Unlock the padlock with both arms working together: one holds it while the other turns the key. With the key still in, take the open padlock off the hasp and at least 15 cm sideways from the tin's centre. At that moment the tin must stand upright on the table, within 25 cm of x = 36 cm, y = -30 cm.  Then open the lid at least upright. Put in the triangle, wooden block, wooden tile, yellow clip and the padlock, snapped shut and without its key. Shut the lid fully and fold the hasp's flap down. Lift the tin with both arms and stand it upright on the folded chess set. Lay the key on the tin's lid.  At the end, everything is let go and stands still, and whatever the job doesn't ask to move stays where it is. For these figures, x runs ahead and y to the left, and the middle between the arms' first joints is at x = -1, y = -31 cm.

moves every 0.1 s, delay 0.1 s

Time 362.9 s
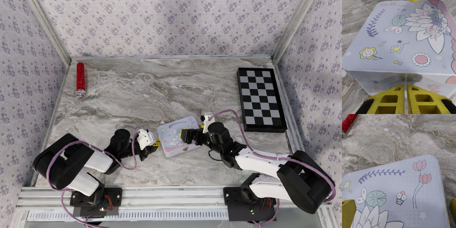C560 R524718362443547567581545538093 L489727348586536535537502407000

R508509498499502497500 L502494503
R508509498499502497500 L502495503
R507509498499502497500 L502496503
R508508498499502497500 L502496503
R508508498499502497500 L502496503
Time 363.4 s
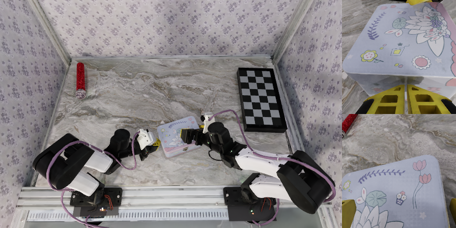C560 R524718362443547567581545537093 L489726348587535535537503407000

R507508498499502497500 L502496502
R507508498499502497500 L502497502
R508508498499502497500 L502497502
R507508498499502497500 L502497502
R507509498499502497500 L502497502
R507509498499502497500 L503498502
R506510497499502497500 L503499502
R506510497499502497500 L503499502
R506510497499502497500 L502499502
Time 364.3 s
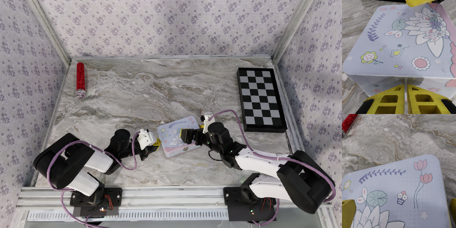C560 R523718361443547567581545538093 L490726348587535535537503407000

R507510498499503497500 L502498502
R507510498499503498500 L502498502
R507509498499502498500 L502498502
R507509498499502498500 L502498502
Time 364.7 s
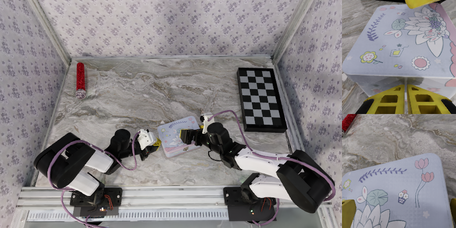C560 R523719361443547567581544538093 L490726348587535535537503407000

R507508498499502498500 L502498502
R507508498499502498500 L502498502
R507508498499502498500 L502498502
R507509498499502498500 L501498502
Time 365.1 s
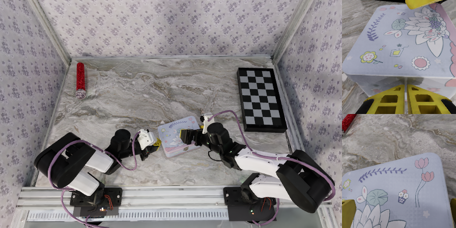C560 R523719361443547567582544537093 L490726348587535535537503407000

R507508498 L501499502
R506507499
R505505500
R505505500
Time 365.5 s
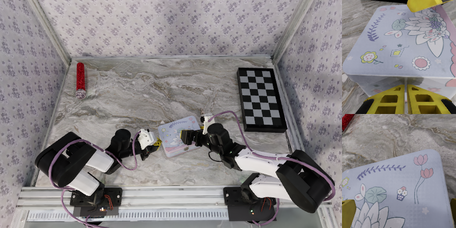C560 R524720361444548567582544537093 L490726349587534535537503407000

R505505500
R505505500
R504504500
R503503500
R502502500
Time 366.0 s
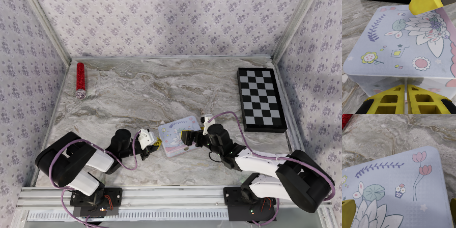C560 R524720361444549567582544537093 L490726349587534536537503407000

R502501500
R502501500
R502501501
R502501501
R502501500
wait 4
R502499502 L499502499498499501500
R502499503 L499505498497499502500
R501498503 L498508498495499503500
R501498504 L497511497494499504500
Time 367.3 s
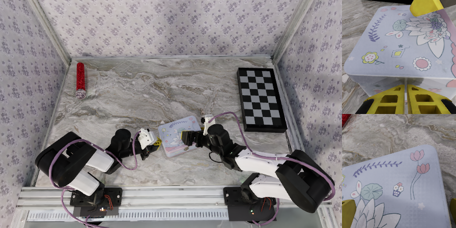C560 R525721361445549568583543536093 L490726349587534536537503407000

R501497503 L497511496494499504500
R501498503 L497510495495499503500
R500498502 L497508495496500503500
R499498502 L498507495496500502500
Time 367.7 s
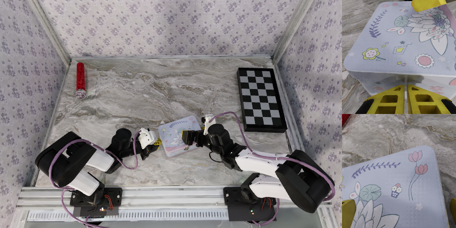C560 R525721361445549568583543535093 L490727349586536536538502408000

R496497500500498501500 L500505496497500502500
R494496499500497501500 L502502497498501501500
R491495498500496502500 L504500497
R489494497500495503500 L505499498499501500500
R490494497500495503500 L504500497
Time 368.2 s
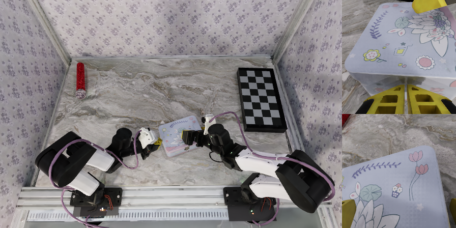C560 R525721361445549568583543535093 L491727350586536536538502408000

R488493497500495503500 L504499498500501500500
R486492496500494504500 L505497498
R486492496500494504500 L505497498
R484491494500493504500 L505498498
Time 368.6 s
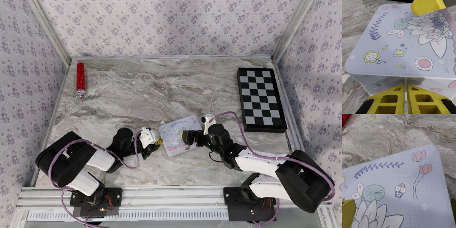C560 R525721361445549568583543536093 L491726350586536536538502408000

R481490493500492505500 L504498499
R480490493500491505500 L504498498
R481490493500491505500 L504498498
R481490493500491505500 L504498498
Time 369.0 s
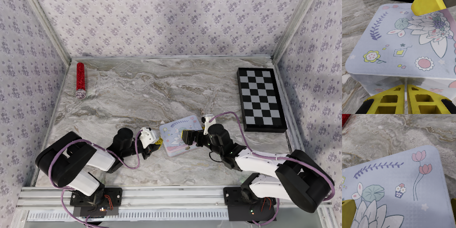C560 R525721361446549569583543535093 L492726350586536537539502408000

R481490492500491505500 L504498498
R481490492500491505500 L504498498
R480490492500491505500 L503498498
R480490492499491506500 L503498498
R480490492499491506500 L502498498
R480490492499491506500 L502498498
R480490492499491506500 L502498498
R480490492499491506500 L502498498
R480490492499491506500 L502498498
R486492495499492504500 L500500496499502500500
R490494497500493503500 L498502495498501502500
R491494498500494503500 L498502495497501502500
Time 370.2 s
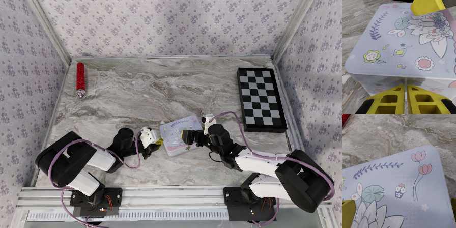C560 R526721361446549569584543535093 L492726350586536537539502408000

R494496499500494502500 L497504494497501502500
R497497501500496501500 L497506495497501502500
R499498502500496500500 L496507495497501502500
R501498503500497499500 L496508494497501503500
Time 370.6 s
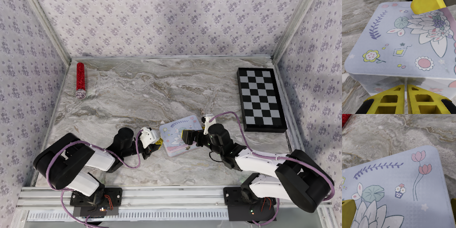C560 R525721361445549568583543535093 L492726350585537536539501408000

R501499502500497499500 L496511494497501503500
R501498502 L495513494497500503500
R501498502 L495513494497500503500
R501498502 L495513494498500502500
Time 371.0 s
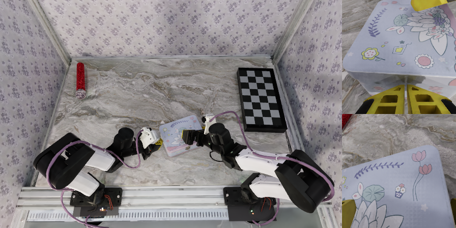C560 R525721361444549567582544536093 L491727350585539536539500408000

R501498502 L495510495
R501498502 L495509495
R500498502 L495508494
R500498502 L495508494
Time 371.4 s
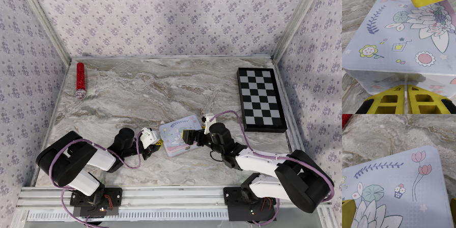C560 R526721362444548567582544537093 L492728350585539536539500408000

L494509494498500502500
L494510494497500503500
L494510494498500503500
L494510494498500503500
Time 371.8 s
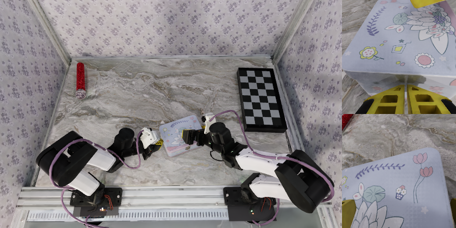C560 R525720362443548567582543538093 L492728350585538536538501408000

L494510494498500503500
L494510494497500502500
L494509494498500502500
L494509494498500502500
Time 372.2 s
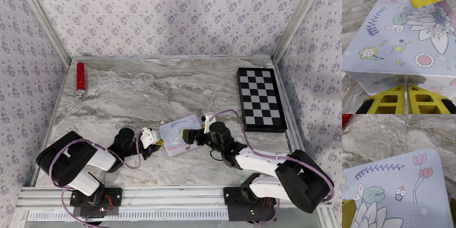C560 R525720362444549567582543538093 L492728350585538536538501408000

L494509494498500503500
L494510494498500503500
L494509494498500502500
L494509494497500502500
L494510494497500502500
L494510494498500503500
L494510494498500503500
L494509494498500502500
L494509494497500502500
L494509494497500502500
L494509494498500503500
L494510494498500503500
L494510494498500503500
L494509494497500502500
R497499499500499501500 L498508495497500502500
R494498497500498502500 L502506497497500502500
R493497496500497502500 L502505497498500502500
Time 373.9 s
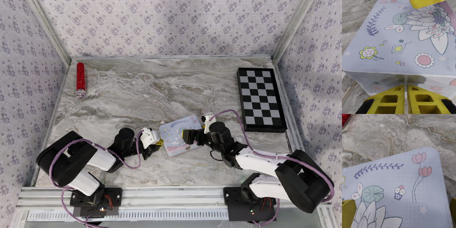C560 R525721362444549566582543538093 L492728349585538535538501408000

R491496495500496503500 L501503499
R490495495500495504500 L500503500
R488494494500495504500 L499503500
R487494493500494505500 L501500501500500500500
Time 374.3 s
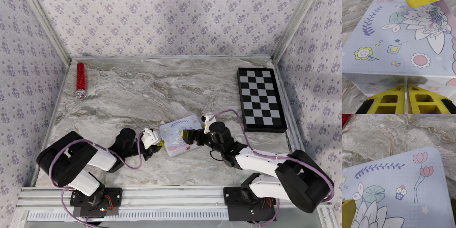C560 R525721362444549566582543538093 L493728349585539535538501407000

R486493492500493505500 L502496501501501499500
R485493492500493506500 L503495501
R485493492500493506500 L503494502502501498500
R485493492500493506500 L504492503502501498500
R485493492500493505500 L504492503502501498500
R485493492500493505500 L504492503502501498500
R485493492500493505500 L504492503502501498500
R485493492500493505500 L504492503502501498500
R485493492500493505500 L504492503502501498500
R485493492500493505500 L504492503502501498500
R485493492500493505500 L504492503502501498500
R485493492500493505500 L504492503503501498500
R485493491499492505500 L505489502503501497500
R484493490499491505500 L506486502504502496500
R483482490500491506500 L507481505504502496500
R481473491501490507500 L507478507505502496500
R481472491502490508500 L507477507505502495500
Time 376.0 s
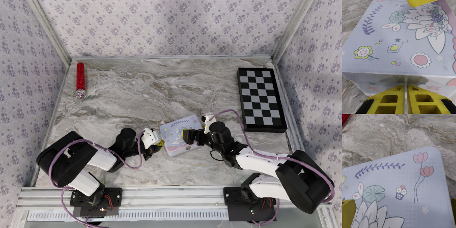C560 R526720362444550566582543538093 L493728349585540535538500407000

R480471492502491508500 L506474506505502495500
R481474491501491507500 L506470506505502495500
R482474490499491506500 L506465506505502495500
R483473489499491505500 L506461506506502495500
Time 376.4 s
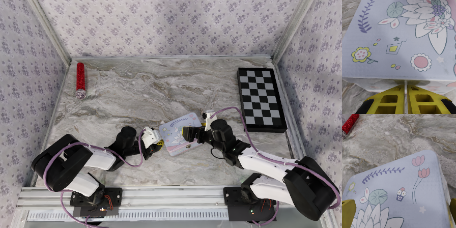C560 R525714362443547567581543539093 L493727349584542534538499407000

R483475488499491505500 L507460505506502494500
R484477487498491505500 L507460505507502494500
R484484487498491504500 L506466506507502494500
R484490487497491504500 L506471506507502494500
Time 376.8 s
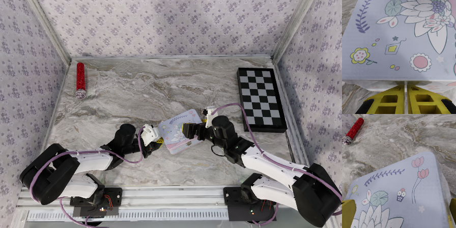C560 R525708363442545568581544540093 L493722349584542534538499407000

R484494487497491504500 L506475506507502494500
R484495487498491504500 L506475506507502494500
R484494488498491504500 L507474507507502493500
R484493489499491505500 L507473507508502493500
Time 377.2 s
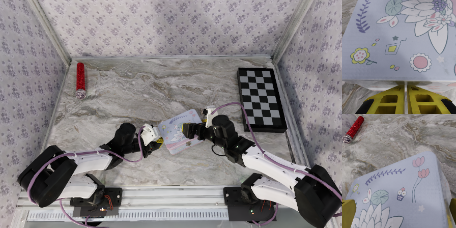C560 R525707362442546567581544539093 L493722349584543533538498407000

R484492489499491505500 L507473507508502493500
R484492490499492505500 L507473507508502493500
R484492490499492505500 L507472507508502493500
R485492490499492505500 L508472507509502493500
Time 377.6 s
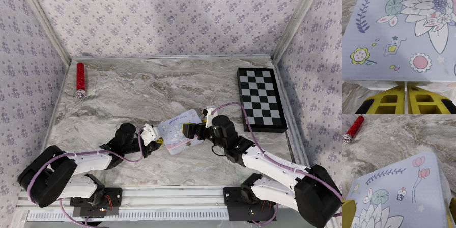C560 R525707362442546567581544540093 L493722349584544533538497407000

R485492490499492505500 L508472507509502493500
R485492490499492505500 L507472508509502492500
R484492490499492505500 L507472507509502492500
R485492490499492505500 L507472507509502492500
R491494492500492505500 L514462514510501491500
R497497493500491505500 L520452520511500489500
R503490495499492504500 L528446523512500488500
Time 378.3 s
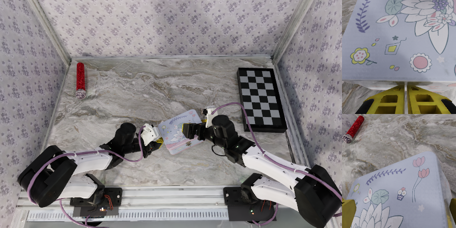C560 R525707362442546567581544540093 L493722349583544533538497407000

R507486493499492503500 L533446522512499487500
R508484491498491503500 L537453519511500487500
R508481492498490503500 L538456518510500487500
R509482494498490504500 L540456521510499486500
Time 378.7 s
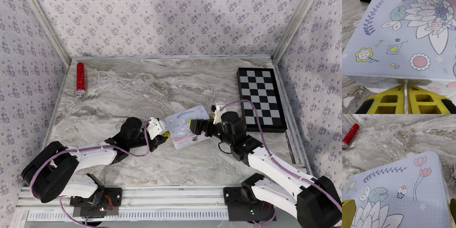C560 R532704365445545570582544536093 L499715353585540535539499408000

R511485495498491503500 L541454522511499485500
R512491495497491503500 L542454522511499485500
R513495495497491503500 L542454522512499485500
R513497495496491503500 L543454522512498484500
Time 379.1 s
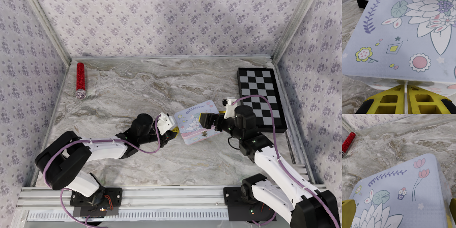C560 R543698369448544573584544533093 L510713358585539536539498408000

R513499495496491503500 L543455521512498484500
R513499496496492503500 L543455520511499483500
R513501496496492504500 L543455520511499483500
R514503497496492504500 L542455520511499483500
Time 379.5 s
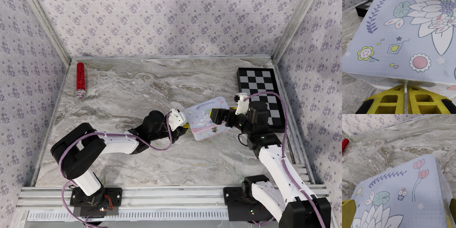C560 R554695372452543576585543530093 L521712362586535537540499408000

R514506498495492504500 L542457519511498484500
R514509498494492504500 L542459519511498484500
R514509499494493504500 L542460518510499484500
R514510499494493505500 L542462518510499484500
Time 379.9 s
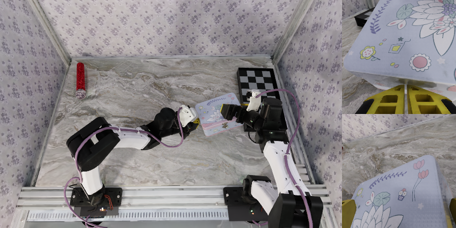C560 R565694375455542579587542527093 L532711367587531539541500409000

R514510499494494505500 L542462517509499484500
R515510499494494506500 L543463516509499485500
R515510499493494506500 L542464515509499485500
R515510499493495507500 L542465515509499485500
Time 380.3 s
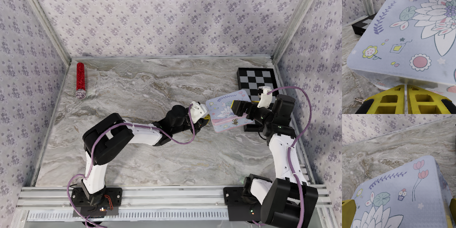C560 R577693379459543581588541523093 L543711372587527541542500409000

R514511499493495507500 L541467514509499485500
R514512499493495508500 L541469514508500486500
R514512500493495508500 L541470513508500486500
R514512501493496508500 L541472513508500487500
